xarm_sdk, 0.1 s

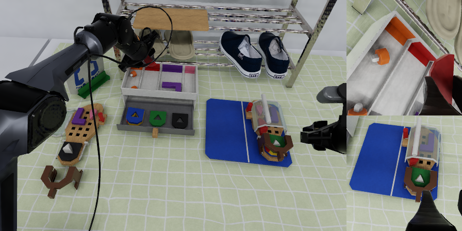R 270 -278 204, 65 6 -76, 9 -100 0, 31. L 562 118 150, 58 -22 -79, 47 -69 54, 23. Camera -20 18 579, 64 1 -77, 5 -100 2
right.set_servo_cartesian([269.8, -277.8, 204.3, 179.8, -40.9, 5.2])
right.set_gripper_position(261)
left.set_servo_cartesian([562.3, 117.9, 150.1, 145.5, -17.2, 45.8])
left.set_gripper_position(198)

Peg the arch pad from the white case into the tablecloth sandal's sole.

right.set_servo_cartesian([269.8, -277.8, 204.3, 179.7, -40.9, 5.3])
right.set_gripper_position(269)
left.set_servo_cartesian([519.8, 161.1, 157.0, 153.4, -23.7, 35.6])
left.set_gripper_position(0)
